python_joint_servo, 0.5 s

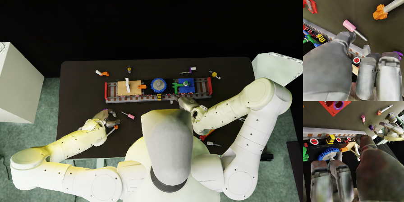R joints 124 -27 -70 129 -44 -59 -21, 345 -63 151, 8 60 -80, -98 19 4, 47, tips -36 -68 202, -32 -122 202, -15 -76 99, 4 -80 92, 22 -87 79. L joints 104 -78 -54 120 -63 -23 -28, 334 242 65, 3 -57 -82, 80 50 -32, 30, tips -35 85 195, -33 123 194, -12 79 97, 5 80 91, 24 86 80. Camera 3 52 1301, 32 -1 -95, -7 -100 -1
right.servo_j([2.171, -0.475, -1.221, 2.258, -0.768, -1.035, -0.373])
right.gripper.move(0.047)
right.move_thumb(-0.036, -0.068, 0.202)
right.move_index(-0.032, -0.122, 0.202)
right.move_middle(-0.015, -0.076, 0.099)
right.move_ring(0.004, -0.080, 0.092)
right.move_little(0.022, -0.087, 0.079)
left.servo_j([1.812, -1.359, -0.940, 2.100, -1.091, -0.400, -0.489])
left.gripper.move(0.030)
left.move_thumb(-0.035, 0.085, 0.195)
left.move_index(-0.033, 0.123, 0.194)
left.move_middle(-0.012, 0.079, 0.097)
left.move_ring(0.005, 0.080, 0.091)
left.move_little(0.024, 0.086, 0.080)

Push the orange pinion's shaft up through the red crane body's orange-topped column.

right.servo_j([2.076, -0.698, -1.222, 2.318, -1.096, -1.040, -0.530])
right.gripper.move(0.050)
right.move_index(-0.032, -0.121, 0.202)
right.move_middle(-0.015, -0.076, 0.100)
left.servo_j([1.782, -1.327, -0.952, 2.117, -1.071, -0.454, -0.586])
left.gripper.move(0.032)
